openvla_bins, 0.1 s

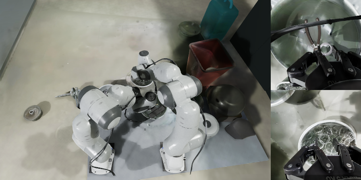R 66 -98 1332, 1 47 88, -94 -29 17, 46. L 111 156 1243, 5 34 94, -83 53 -15, 36. Camera 1217, 0 -50 -87

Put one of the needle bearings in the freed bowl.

128 128 128 128 128 128 132 128 130 132 128 128 128 0
